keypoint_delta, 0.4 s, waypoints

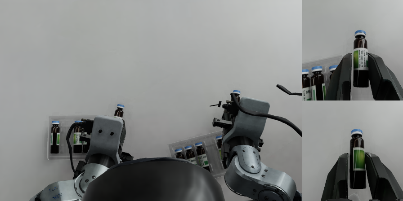R 170 676 103, 9 67 74, 97 10 -21, 18. L -71 678 75, 17 65 74, 97 1 -23, 18. Camera 723, 0 98 18, 100 0 0

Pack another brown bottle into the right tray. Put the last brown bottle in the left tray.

R501496489501498498472496507 L478496493482494509511495501
